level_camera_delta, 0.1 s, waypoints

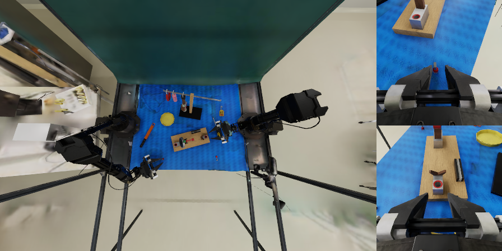R 165 746 81, -85 48 -23, -25 1 97, 37. L -187 768 -98, 76 53 38, 44 1 -90, 20. Camera 802, 0 98 20, 100 0 0

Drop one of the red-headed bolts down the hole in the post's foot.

R500500500500500500501 L503503508500498500499
